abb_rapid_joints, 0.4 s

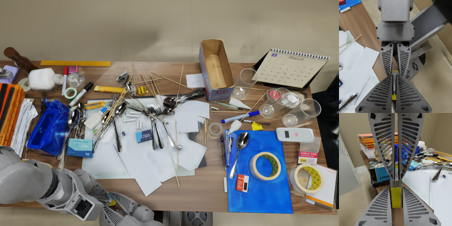R joints -95 -36 -36 -128 14 -33 15, 381 125 48, 44 77 -47, 86 -50 0, 30. L joints -15 60 115 -122 -20 24 -63, 384 127 107, -13 -22 -97, -87 50 0, 7. Camera 404 -78 812, 34 2 -94, 3 -100 -1
T_ROB_R: MoveAbsJ [-95.2,-36.0,-35.6,-127.9,14.4,-32.9,14.6], vmax, fine, tool0;
T_ROB_R: g_MoveTo 30.0;
T_ROB_L: MoveAbsJ [-14.6,60.2,115.4,-122.1,-19.9,24.1,-63.1], vmax, fine, tool0;
T_ROB_L: g_MoveTo 6.7;

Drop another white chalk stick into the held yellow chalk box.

T_ROB_R: g_MoveTo 28.4;
T_ROB_L: MoveAbsJ [-14.6,60.2,115.5,-121.8,-19.9,23.9,-63.1], vmax, fine, tool0;
T_ROB_L: g_MoveTo 21.7;
